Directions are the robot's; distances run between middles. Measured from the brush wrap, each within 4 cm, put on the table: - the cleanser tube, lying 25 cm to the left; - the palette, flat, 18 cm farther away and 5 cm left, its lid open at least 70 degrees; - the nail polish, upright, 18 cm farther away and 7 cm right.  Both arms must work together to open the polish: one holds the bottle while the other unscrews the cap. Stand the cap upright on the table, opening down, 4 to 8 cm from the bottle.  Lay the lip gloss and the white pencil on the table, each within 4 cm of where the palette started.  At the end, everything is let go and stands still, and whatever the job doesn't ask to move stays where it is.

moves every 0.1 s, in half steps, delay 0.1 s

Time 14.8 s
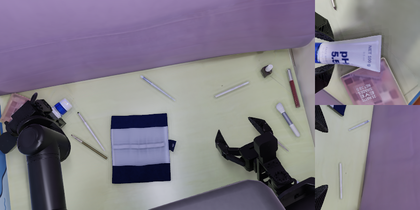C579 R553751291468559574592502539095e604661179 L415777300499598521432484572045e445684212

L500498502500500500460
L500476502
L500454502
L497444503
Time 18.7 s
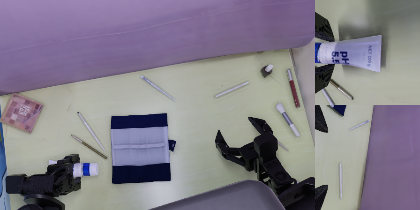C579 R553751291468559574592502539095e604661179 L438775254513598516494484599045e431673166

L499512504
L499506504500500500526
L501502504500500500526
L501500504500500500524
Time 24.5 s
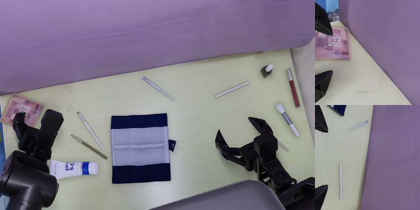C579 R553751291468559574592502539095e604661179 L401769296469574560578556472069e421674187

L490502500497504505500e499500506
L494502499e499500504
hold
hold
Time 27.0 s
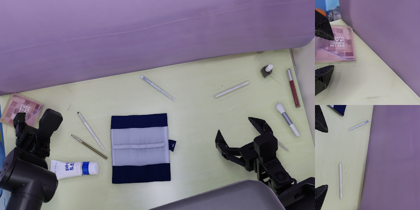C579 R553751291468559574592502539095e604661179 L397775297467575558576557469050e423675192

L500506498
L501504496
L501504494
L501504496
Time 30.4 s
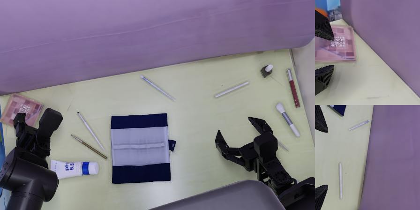C579 R553751291468559574592502539095e604661179 L396775297467575557576557469050e423675192

L484496506
L484494506
L486494505
L489496503
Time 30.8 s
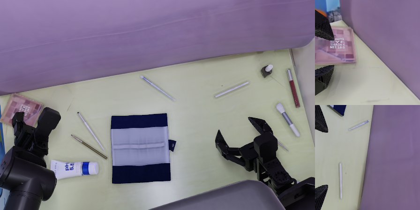C579 R553751291468559574592502539095e604661179 L395775297467575557576557469050e422675193

L491496504
L491494504
L493494502
L493496502
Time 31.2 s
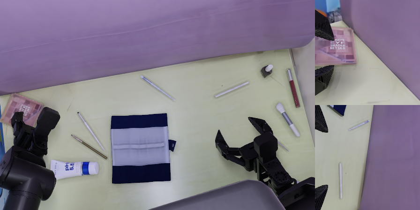C579 R553751291468559574592502539095e604661179 L395775297467575557576557469050e422675193

L495496503
L497496503
L497496503
L497496503
L497496503
L498496501
L498498501
hold
L493498502
L491498504
L491498504
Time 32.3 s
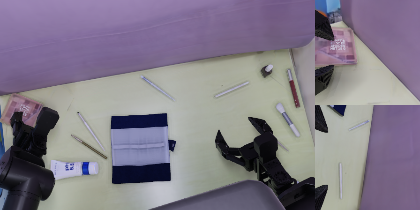C579 R553751291468559574592502539095e604661179 L394775298467575557577557469050e422675193

L491498502
L491498502
L491498502
L492498500
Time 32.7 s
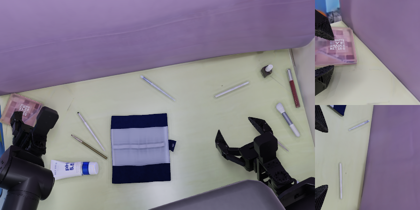C579 R553751291468559574592502539095e604661179 L394775298468575557577556469051e422675193

L492498500
L492498500
L492498500
L494498501
L494498501
L494498501
L492498500
L492498500
L492498500501496502500
L492498500501492502500
L492492500503494505500
L492486500504500507500
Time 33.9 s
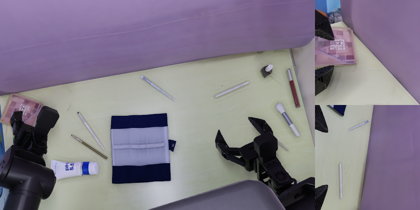C579 R553751291468559574592502539095e604661179 L394775298465575557577557472051e423676193

L492478500508502510500
L490476498508502510500
L488476497507502512500
L488474497509504513500
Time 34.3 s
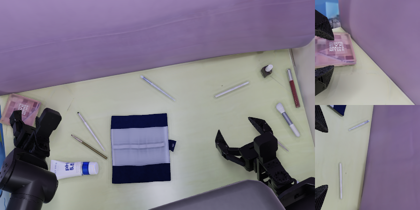C579 R553751291468559574592502539095e604661179 L394771299463569562573563473051e423675190

L488474497509504513500
L487478495507502512500
L494488492504500509500
L500494490
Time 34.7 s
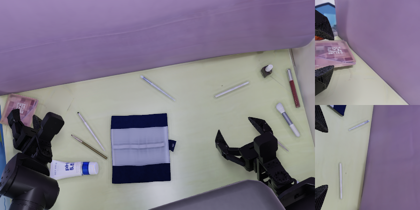C579 R553751291468559574592502539095e604661179 L391766299458562566567571476051e422675188

L521504491
L525504490
L527506490
L522506493
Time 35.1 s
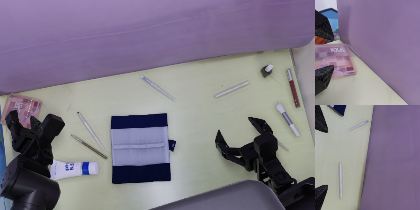C579 R553751291468559574592502539095e604661179 L393765298457562566566571477050e423675187

L518508494
L514508495
L514508495
L514508495
L514508495
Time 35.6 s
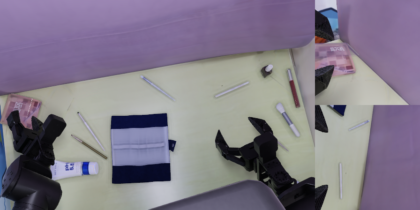C579 R553751291468559574592502539095e604661179 L394765298458562566566571476050e423675186

L511506497
L507504498
hold
hold
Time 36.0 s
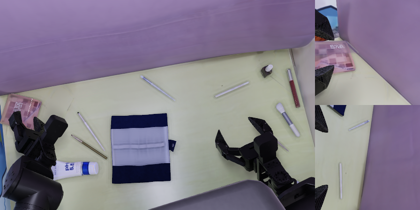C579 R553751291468559574592502539095e604661179 L395766297458562566567570476050e424675186

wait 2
L509500506510502511500
L516500510519504521500
L508514502513504515500
L488518499504502509500
L469504507504502509500
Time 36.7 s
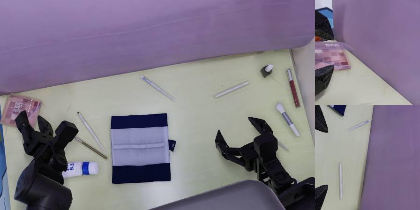C579 R553751291468559574592502539095e604661179 L396767298454551572558579481050e427677187

L472498514506504508500
L473486510503502505500
L472474505
L477468509
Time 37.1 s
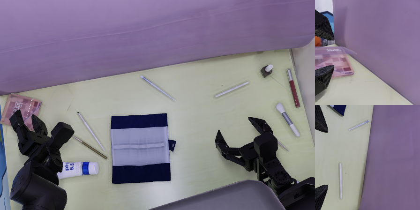C579 R553751291468559574592502539095e604661179 L392765300454548574556581482050e426677188

L483476504
L492492498500500500472
L499504496502500500472
L502510492500500502477
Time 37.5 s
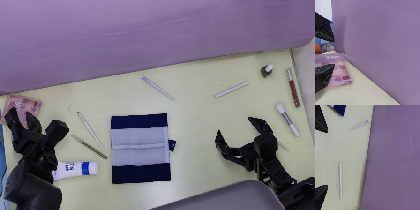C579 R553751291468559574592502539095e604661179 L391763301454548575556581483032e424676187

L502512490500498502490
L503508495
L501506496500500500477
L496502499500500502477
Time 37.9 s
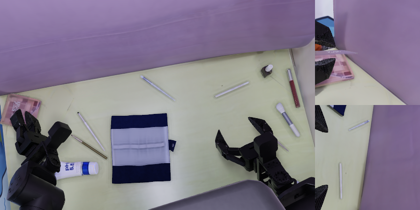C579 R553751291468559574592502539095e604661179 L392764300453548575556581483016e425676187

L496500499500500502484
L497502497
L497504497
hold
L499502498
L499502498
L499502498
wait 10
R500500500500500500486 L502492500495494486496
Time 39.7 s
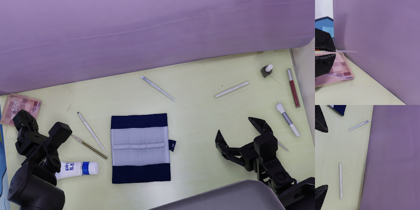C579 R553751291468559574592502539095e604661179 L392764300453547575555582483004e425676187

R500500500500500500486 L508482502492488473496
R500500500500500500473e527496517 L512476503492484467496
R500500500500500500479e532496520 L516480502492484465496
R498500500500498500472 L516482502495486464496
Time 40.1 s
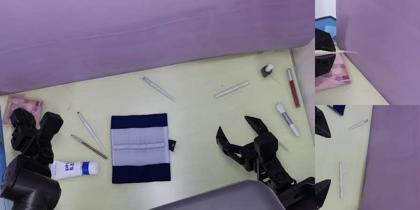C579 R553751290468559574592502539071e606661180 L392760301456560567572568485004e423675186

R500500500500500500481 L516484500495486464496
R502500500500500500474 L513486497494484466496
R502500500500500500481e525496516 L513488497496484466496
R500500500500500500473e525496516 L513490499498484465496
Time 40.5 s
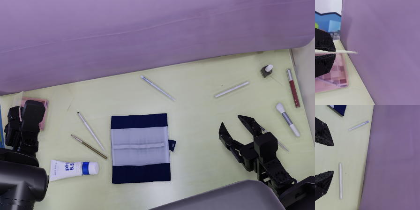C579 R553751291468559574592503538043e608661181 L393756301465572560587549492004e422674186

R498502500500498500481 L511492497499484463496
R500500500500500500488 L512492495499486463496
R500500500500502500495 L510492494499486463496
L508490492500484465496
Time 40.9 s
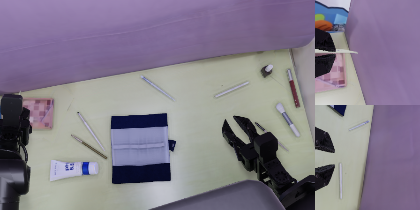C579 R553751291468559574592502539025e610660183 L394754300478579557597525501005e423675187

Re514498510 L504488491502482466496
Re516498510 L502484490504484466496
L499480489504484466497
L489472487506482468497
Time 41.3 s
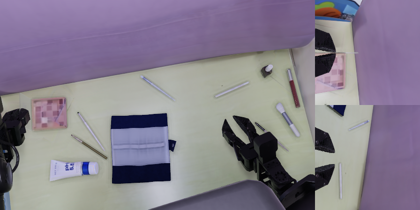C579 R553751291468559574592502539024e611660184 L397752297494583556599499512003e423675187

L486468490507482471497
L512464501506490485497
L540460514503498497497
L540466520
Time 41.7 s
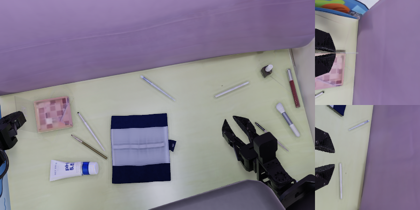C579 R553751291468559574592502538024e611660184 L400747296501582557597485519003e425676187

L540480522504504501497
L551488525503506503497
L565490528502508500497
L565490528501506502497
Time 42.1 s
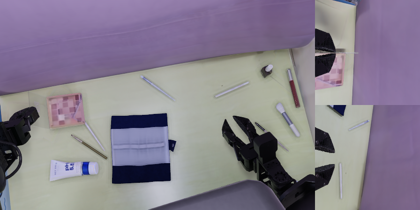C579 R553751291468559574592502538024e611660184 L411746299504582557598485515003e429678188

L567490531503506503497
L572492532504506501497
L567494529504506501497
L569492529504506501497
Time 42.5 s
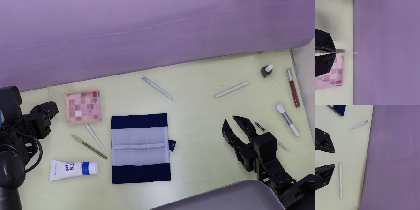C579 R553751291468559574592502538024e611660184 L424746303506582557598485511003e434681191

L569494529503506503497
L570492532504506501497
L571492530502506500497e512506519
L567492529501506502497e507504520
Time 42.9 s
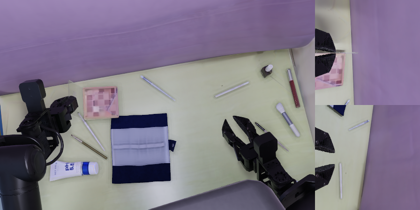C579 R553751291468559574592502538024e611660184 L439746307509582557599485507003e439683194

L557500527503506503497
L548506524504504501497
L539508518
L523502514502502500497
